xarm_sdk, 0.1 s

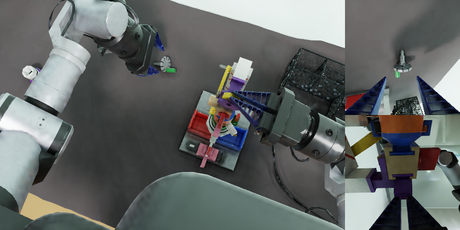R 395 -3 267, 4 98 17, -100 4 -3, 12. L 515 218 63, 27 -30 -91, 96 14 24, 61. Camera 114 21 892, 30 12 -95, 36 -93 0
right.set_servo_cartesian([394.9, -3.1, 267.2, -10.1, 79.9, 77.7])
right.set_gripper_position(98)
left.set_servo_cartesian([514.6, 217.6, 63.3, 165.2, 19.4, 93.4])
left.set_gripper_position(504)

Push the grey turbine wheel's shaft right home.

right.set_servo_cartesian([394.8, -3.4, 267.1, -9.6, 80.0, 78.1])
right.set_gripper_position(5)
left.set_servo_cartesian([520.1, 212.2, 49.1, 165.7, 18.4, 93.1])
